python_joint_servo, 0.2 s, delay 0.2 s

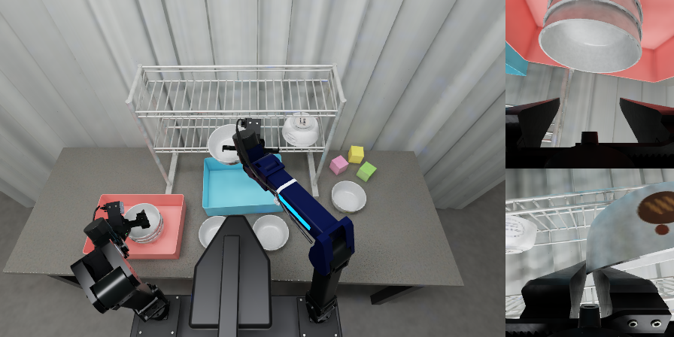R joints 35 102 95 -26 28 21, 471 -27 400, 85 7 -52, -1 99 11, 7. L joints 42 83 22 23 33 14, 302 398 187, 84 5 -54, -14 98 -13, 84. Camera -119 -47 1142, 55 1 -84, 1 -100 -1
right.servo_j([0.604, 1.783, 1.650, -0.448, 0.489, 0.370])
right.gripper.move(0.007)
left.servo_j([0.734, 1.446, 0.379, 0.396, 0.569, 0.246])
left.gripper.move(0.084)

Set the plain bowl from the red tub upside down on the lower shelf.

right.servo_j([0.626, 1.805, 1.678, -0.451, 0.538, -0.181])
right.gripper.move(0.000)
left.servo_j([0.777, 1.540, 0.428, 0.390, 0.606, 0.297])
